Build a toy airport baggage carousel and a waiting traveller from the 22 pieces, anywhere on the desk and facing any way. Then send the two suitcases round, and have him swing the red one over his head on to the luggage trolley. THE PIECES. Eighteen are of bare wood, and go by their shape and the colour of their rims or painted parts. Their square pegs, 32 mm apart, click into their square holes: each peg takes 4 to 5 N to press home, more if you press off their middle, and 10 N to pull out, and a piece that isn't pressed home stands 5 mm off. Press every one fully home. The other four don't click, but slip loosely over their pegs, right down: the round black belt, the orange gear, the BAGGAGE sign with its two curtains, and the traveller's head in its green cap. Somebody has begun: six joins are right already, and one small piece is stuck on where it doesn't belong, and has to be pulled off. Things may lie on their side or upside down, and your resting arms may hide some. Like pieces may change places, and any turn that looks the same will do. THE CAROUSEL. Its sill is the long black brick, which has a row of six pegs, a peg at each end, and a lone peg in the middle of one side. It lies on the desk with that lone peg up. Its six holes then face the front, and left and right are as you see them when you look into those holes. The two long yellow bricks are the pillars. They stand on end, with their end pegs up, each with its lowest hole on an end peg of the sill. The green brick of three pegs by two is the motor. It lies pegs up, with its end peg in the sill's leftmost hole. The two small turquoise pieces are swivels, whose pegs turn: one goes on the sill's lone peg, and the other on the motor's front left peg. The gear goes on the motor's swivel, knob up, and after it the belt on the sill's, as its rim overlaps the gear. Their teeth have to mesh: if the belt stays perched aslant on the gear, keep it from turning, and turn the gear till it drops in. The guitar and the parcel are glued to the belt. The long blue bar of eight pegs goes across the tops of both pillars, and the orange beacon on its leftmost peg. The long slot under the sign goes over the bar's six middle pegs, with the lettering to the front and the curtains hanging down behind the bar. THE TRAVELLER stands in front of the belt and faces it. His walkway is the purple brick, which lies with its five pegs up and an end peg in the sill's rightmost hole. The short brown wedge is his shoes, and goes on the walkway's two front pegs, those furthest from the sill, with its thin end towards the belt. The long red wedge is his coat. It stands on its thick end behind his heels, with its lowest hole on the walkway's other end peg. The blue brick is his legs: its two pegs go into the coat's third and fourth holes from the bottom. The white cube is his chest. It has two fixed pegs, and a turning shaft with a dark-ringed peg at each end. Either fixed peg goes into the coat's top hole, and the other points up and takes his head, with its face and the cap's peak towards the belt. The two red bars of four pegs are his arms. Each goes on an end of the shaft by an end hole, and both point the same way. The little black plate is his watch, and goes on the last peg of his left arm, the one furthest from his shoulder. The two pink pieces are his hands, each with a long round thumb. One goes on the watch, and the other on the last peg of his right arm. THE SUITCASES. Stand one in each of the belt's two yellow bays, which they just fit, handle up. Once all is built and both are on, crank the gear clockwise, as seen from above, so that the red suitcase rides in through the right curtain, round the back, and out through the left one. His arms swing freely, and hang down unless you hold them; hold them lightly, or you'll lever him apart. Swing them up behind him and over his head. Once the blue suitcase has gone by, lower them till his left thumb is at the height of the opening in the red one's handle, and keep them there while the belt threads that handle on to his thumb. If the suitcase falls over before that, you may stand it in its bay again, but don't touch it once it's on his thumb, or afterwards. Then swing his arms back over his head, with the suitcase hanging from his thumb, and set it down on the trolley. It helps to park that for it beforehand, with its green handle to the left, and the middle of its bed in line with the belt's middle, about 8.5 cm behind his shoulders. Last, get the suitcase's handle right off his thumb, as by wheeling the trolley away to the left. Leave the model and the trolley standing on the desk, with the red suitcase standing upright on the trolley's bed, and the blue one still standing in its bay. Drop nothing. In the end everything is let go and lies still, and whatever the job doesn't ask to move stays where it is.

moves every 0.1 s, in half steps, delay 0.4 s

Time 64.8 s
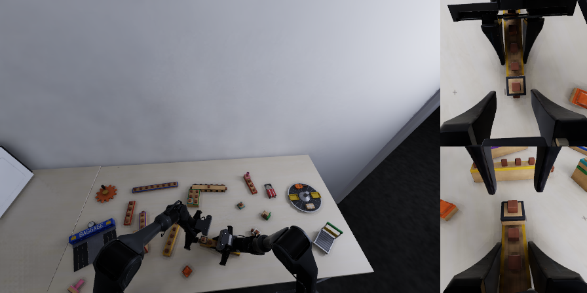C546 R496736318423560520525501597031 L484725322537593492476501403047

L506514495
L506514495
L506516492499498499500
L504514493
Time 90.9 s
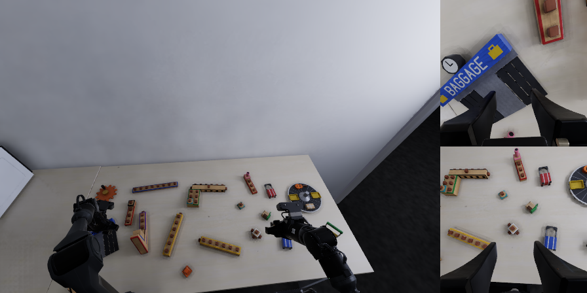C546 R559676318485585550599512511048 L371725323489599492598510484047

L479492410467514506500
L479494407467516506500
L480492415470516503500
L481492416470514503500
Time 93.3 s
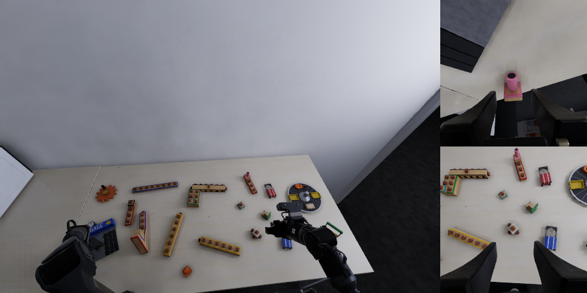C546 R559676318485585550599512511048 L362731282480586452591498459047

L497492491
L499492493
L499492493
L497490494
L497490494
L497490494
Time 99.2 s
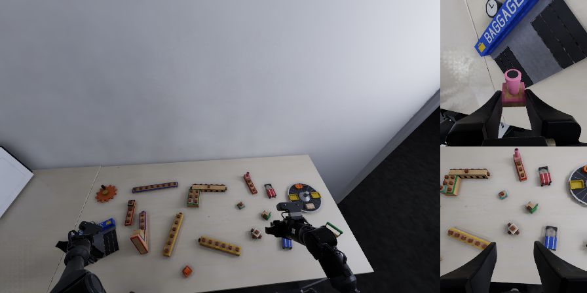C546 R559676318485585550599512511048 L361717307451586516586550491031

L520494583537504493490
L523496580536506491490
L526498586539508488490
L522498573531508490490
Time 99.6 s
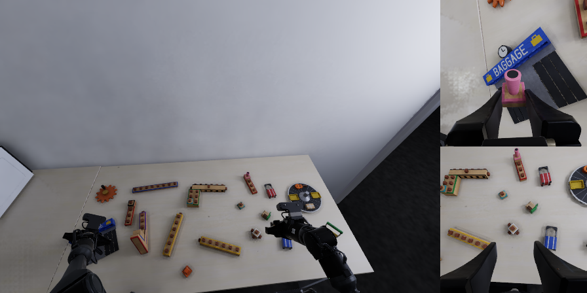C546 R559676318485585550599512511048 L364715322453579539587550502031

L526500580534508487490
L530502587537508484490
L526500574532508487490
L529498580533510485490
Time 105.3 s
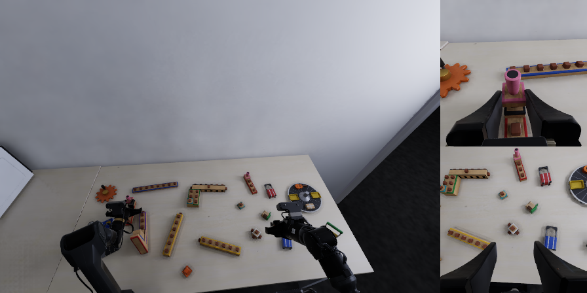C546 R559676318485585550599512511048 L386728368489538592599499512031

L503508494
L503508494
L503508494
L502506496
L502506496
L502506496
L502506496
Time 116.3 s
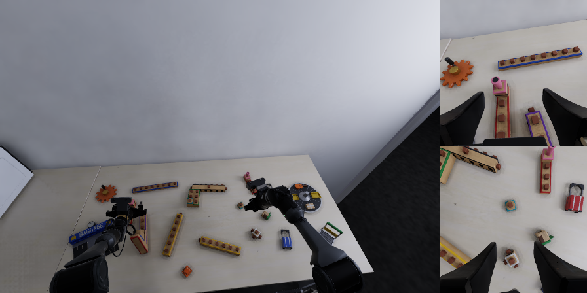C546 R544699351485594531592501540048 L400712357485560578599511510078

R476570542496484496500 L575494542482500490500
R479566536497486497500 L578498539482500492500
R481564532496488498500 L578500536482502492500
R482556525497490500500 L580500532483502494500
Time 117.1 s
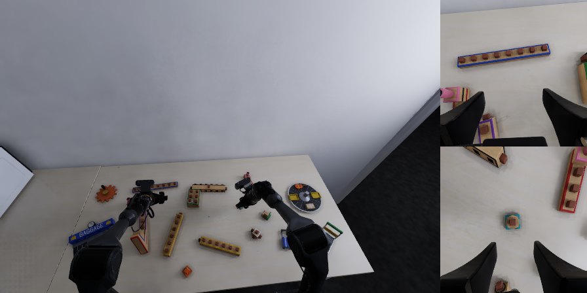C546 R537721363486597522585500553048 L423714368492581559600504508078

R494526508 L587502511485504492500
R496518507 L588502505485502492500
R496512504 L589502501485502492500
R496508501 L589500498486502494500
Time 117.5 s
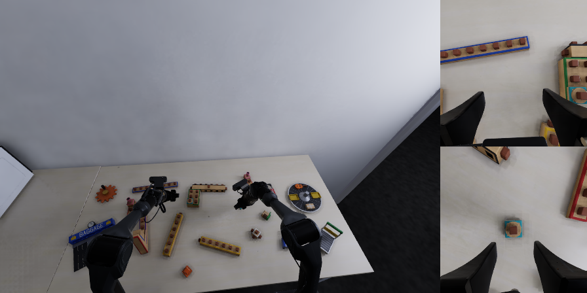C546 R536727365486597520583500555048 L437718370496588548600502505078

R496508501 L586500495486502494500
R497508500 L578498492487502495500
R497508500 L568498494489502497500
R497508500 L547494497494502497500
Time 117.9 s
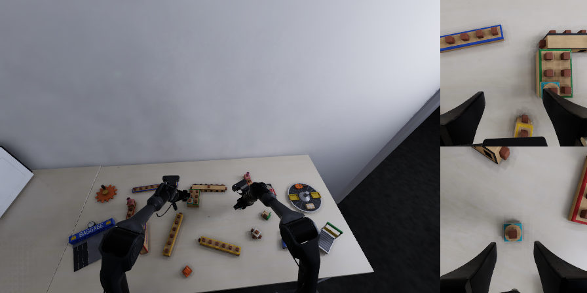C546 R536728366486597521583500556048 L451721369499593537600500503078

R497508500 L538494500497500497500
R497508500 L532496502499500496500
R497508500 L532496505
R499506499 L530496505502500496500
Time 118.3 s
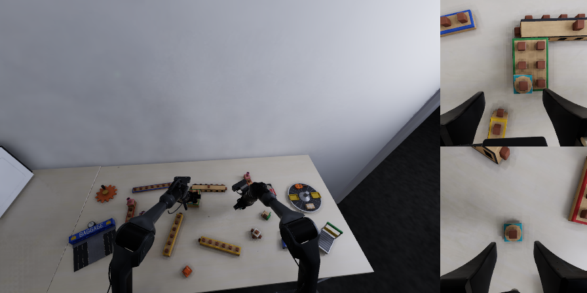C546 R536728366486597521583500556048 L462724366499596528600500501078

R499504499 L522490506
L515492510
L511494514504500496500
L508498517506498497500
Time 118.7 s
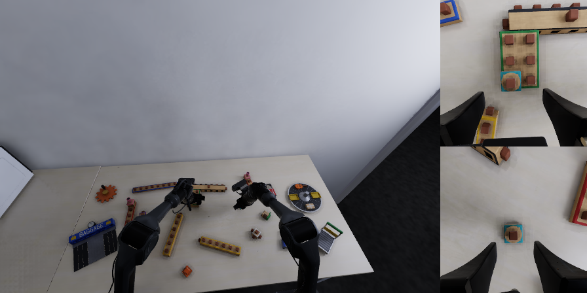C546 R535729366486597521583500556048 L466726365500597525600500500078

L507498519507500496500
L507492519507500496500
L507486519509500495500
L505484517509500495500
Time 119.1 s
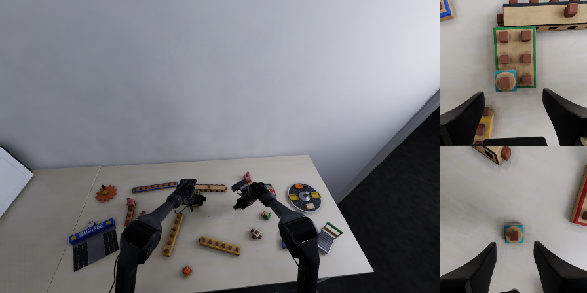C546 R535729366486597521583500556048 L467728365499597523600501500078

L507482519510500496500
L507482516509500497500
L507482516509500497500
L504482516507500496500
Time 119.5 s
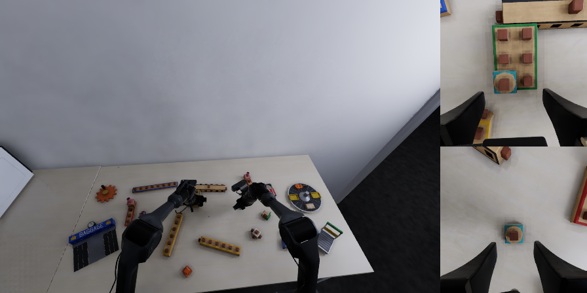C546 R535729366486597521583500556048 L467730365499597523600501500078

L504482516507500496500
L505482517507500496500
L507482516509500497500
L505482514509500497500
L504482516509500497500
L505482514507500496500
L505482514507500496500
L504482516507500496500
L504480516509500497500
L504482516509500497500
L504482516509500497500
L504482516507500496500
L505482514507500496500
L504480516507500496500
L504482516509500497500
L504482516509500497500
L504480516509500497500
L504482516507500496500
L505482514507500496500
R498518504 L505496523510500496500
R494538508 L508512531510500496500
R493548513 L507522537511500495500
R491548511 L507522537511500495500
R493536510 L507512534511500495500
R494524508 L506502533513500496500
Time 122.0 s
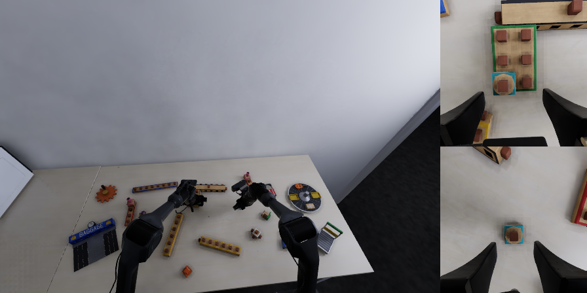C546 R535732367486597521583500556048 L468731366500597523600500500078

R497512506 L503492530510500496500
R497504506 L503484527510498496500
R498500504 L502480526510498496500
L502478523510498496500
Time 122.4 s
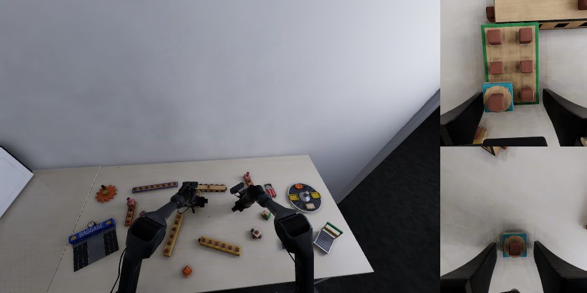C546 R534739368486597520583500556048 L469738367500597523600500500078

R498498504501500501470 L501480521510498496472
R498496504501500501470 L501480521510498496472
R500496503500500500484 L501480521510498496485
R500496503500500500488 L501480521510500496488
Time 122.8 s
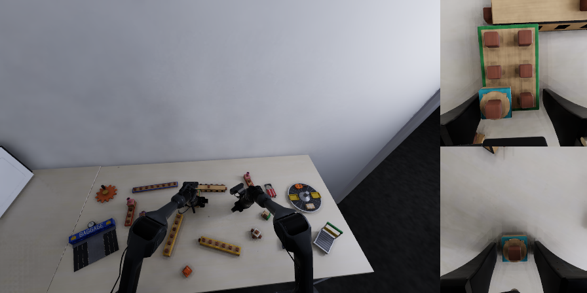C546 R534740368486597520583500556048 L469739368501597524600499500078

R500496503500500500488 L501480521510500496488
R500496503500500500489 L501480518509500497488
R500488503 L502480520509498497490
R501480501 L502480520509498497490
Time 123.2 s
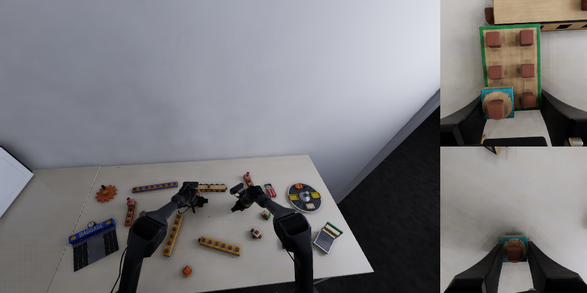C546 R534740368485597521583501556030 L469739368501597524600499500063

R501460501 L501480518509498497490
R501440499 L501480518509500497490
R501422501 L501480518509500497490
R503420503 L501480518509500497490
R501430501 L502480520509500497490
R503450500 L501480518509500497490
R506458500 L501482518509500497490
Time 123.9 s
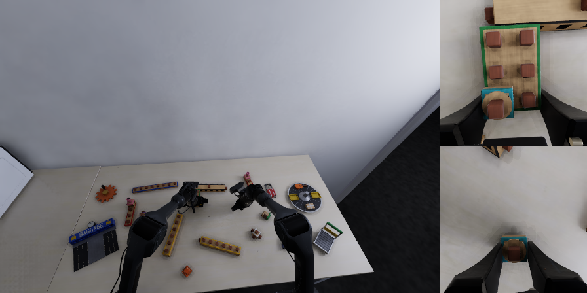C546 R533734368485597520583501556030 L469739368501597524600499500063

R506462500 L501482518509500497490
R506460500 L501482518509500497490
R507462502 L502482517509500497490
R507464502 L502482517509500497490
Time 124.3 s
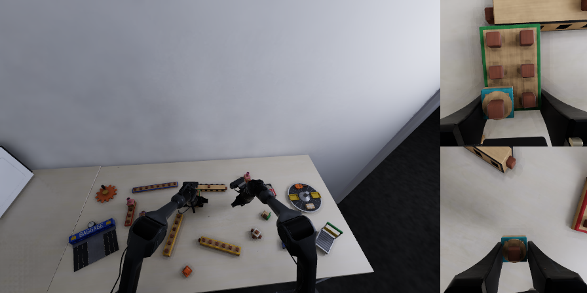C546 R533727368484597520583502556030 L469739368501597524600499500063

R507470502 L501482516509500497490
R507470502 L501484513507500499490
R507468502 L501484513507500499490
R507468502 L502484511
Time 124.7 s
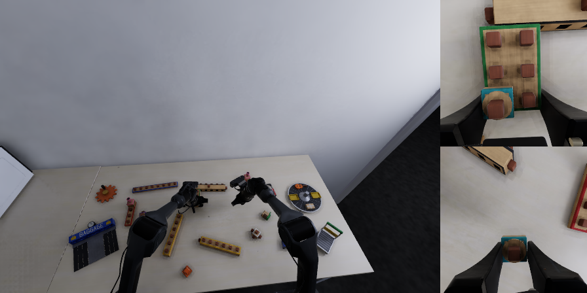C546 R533723368484597519583502556030 L469739369501597525600499500063

R508474500 L502484511
R508480500 L502484511
R507482502 L502484511
R507484502 L502484511
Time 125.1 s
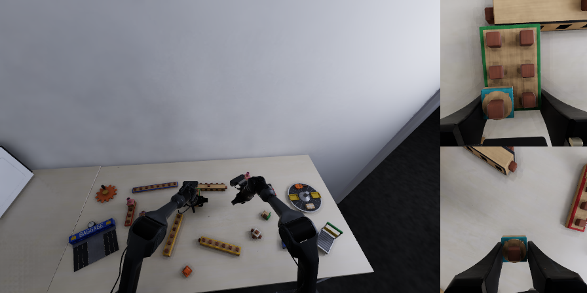C546 R533721368484597519583502556030 L469738369501597525600499500063

R507484502 L504486510
R507484502 L503486509
R507484502 L501488507
R507484502 L503488506
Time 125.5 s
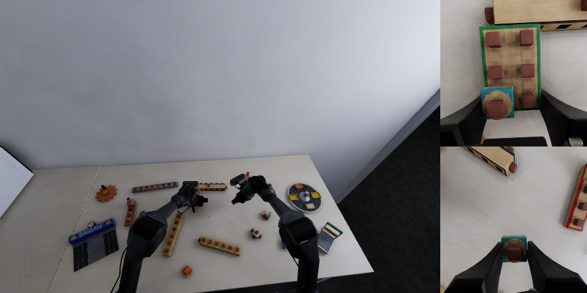C546 R533721368484597519583502556030 L469738369501597526600499500063

R507486502 L503488506
R506490500 L501488504
R503496500 L501490504
L501490504
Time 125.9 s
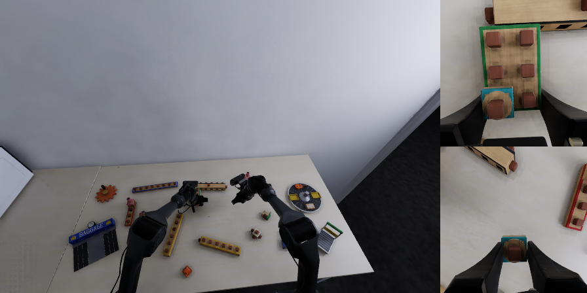C546 R533720368485597520583502556030 L469738370501596526600499500063

L501490504
L501492504
L501492504
L501492504
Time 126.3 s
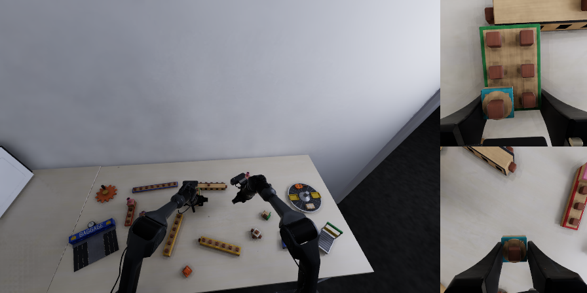C546 R533719368485597520583501556030 L469737370501596527600499500063

L501490504
L501490504
L501492504
L500492503
L500492503
L501492504
L500494503
L500494503
L500494503
L503490500
L503486497
L507484490
L512486483
L518494475
L524502467
L531508457496500501490
L535508453
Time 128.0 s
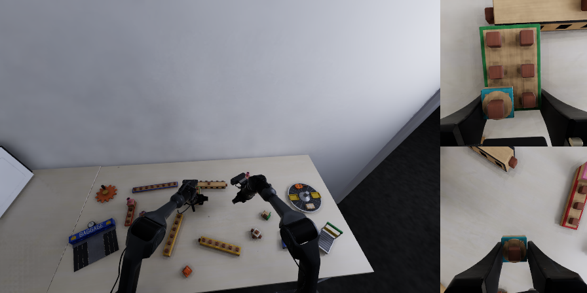C546 R533719368485597520583501556030 L469735371502596529600498501063

L543508446496500498490
L547506442
L551506438497500500490
L554508432496498501490
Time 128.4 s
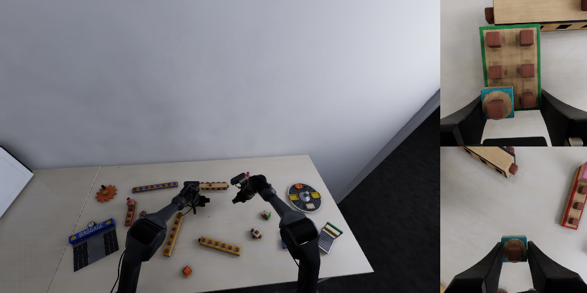C546 R533719368485597520583501556030 L473735366501596528600498502063

L553508431
L550508428496498501490
L547508431
L546508432496498501490
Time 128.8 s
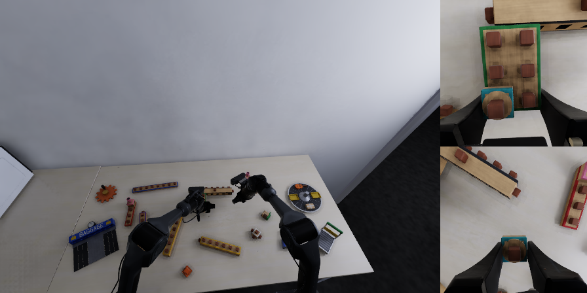C546 R533719368485597520583501556030 L481735357502596527600498503063

L541508439
L536508444496498501490
L521508458
L515508461
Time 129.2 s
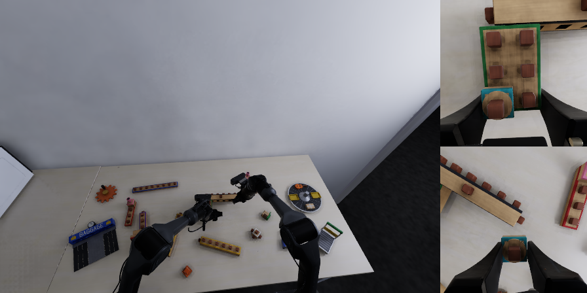C546 R533719368485597520583501556030 L489735347502596527600497504063

L512508464496500504490
L509508466496500504490
L508512471497500506490
L505514473496500507490
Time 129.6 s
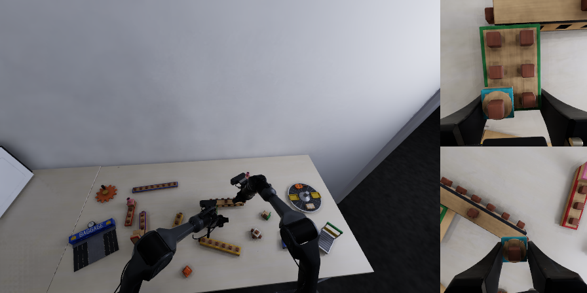C546 R533719368485597520583501556030 L495735341502596526600496506063

L502516473496500507490
L499518476496502507490
L499520479496502507490
L499524476496502507490
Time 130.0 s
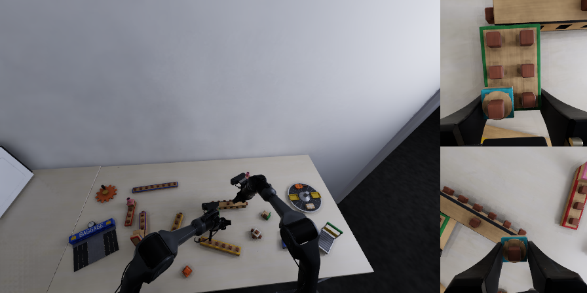C546 R533719368485597520583501556030 L498736339503596527600495506063

L499526476494500505490
L496524479494500505490
L495520483497502506490
L495518486497502506490
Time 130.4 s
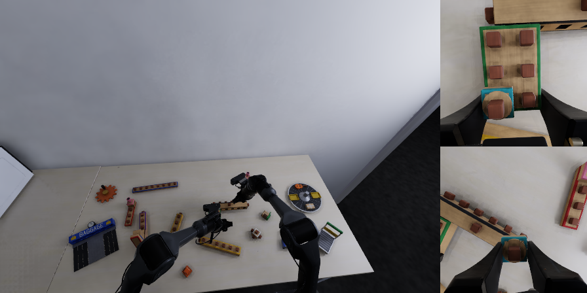C546 R533719368485597520583501556030 L499736337503596527600496506063

L495516486497502506490
L496516487496502504490
L496516487496502504490
L495516489497502506490
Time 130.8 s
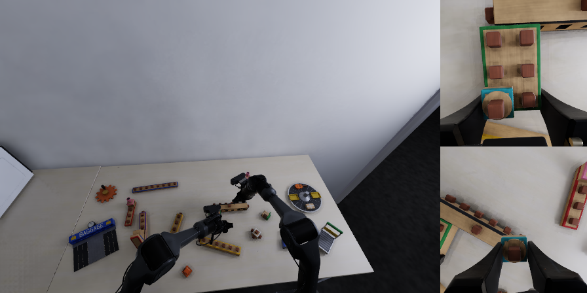C546 R533719368485597520583501556030 L499737336502596526600496507063

L495516489497502506490
L496516487496502504490
L496514487496502504490
L496514487497502506490
L496514487497502506490
L496514487496502504490
L495514489496502504490
L495514489497504506490
L495514489497502506490
L495514489496502504490
L495514489496502504490
